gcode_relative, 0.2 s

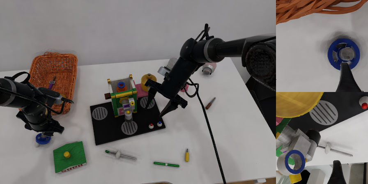R 348 -99 141, -25 49 -84, -48 -81 -33, 47. L 344 280 79, 13 24 -96, -36 -89 -27, 37. Camera 8 -5 695, 60 -7 -80, -11 -99 0

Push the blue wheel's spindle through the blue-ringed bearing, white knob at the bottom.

T1 G91 G1 X0.0 Y0.0 Z0.0 A0.0 B0.0 C0.0 S46.3
T2 G91 G1 X-0.1 Y-1.3 Z0.1 A0.0 B0.0 C0.0 S36.8
